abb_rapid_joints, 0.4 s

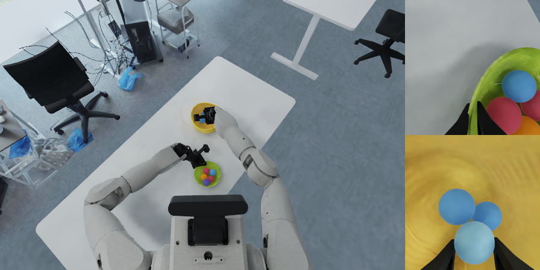R joints -57 -10 66 37 24 -9 42, 841 -26 66, 47 22 -86, 85 14 50, 38. L joints 46 37 -76 -85 45 40 34, 531 -2 41, -5 -63 -78, -89 -32 32, 7. Camera 37 13 1322, 47 0 -88, -1 -100 0
T_ROB_R: MoveAbsJ [-57.4,-9.8,65.7,37.0,23.9,-9.1,42.4], vmax, fine, tool0;
T_ROB_R: g_MoveTo 38.1;
T_ROB_L: MoveAbsJ [46.0,37.2,-76.2,-84.8,45.5,40.1,34.2], vmax, fine, tool0;
T_ROB_L: g_MoveTo 7.2;

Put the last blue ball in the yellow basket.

T_ROB_R: MoveAbsJ [-57.5,-13.6,65.3,45.7,23.7,-13.3,46.3], vmax, fine, tool0;
T_ROB_R: g_MoveTo 53.1;
T_ROB_L: MoveAbsJ [45.9,37.2,-76.3,-85.0,45.4,40.0,34.1], vmax, fine, tool0;
T_ROB_L: g_MoveTo 0.0;
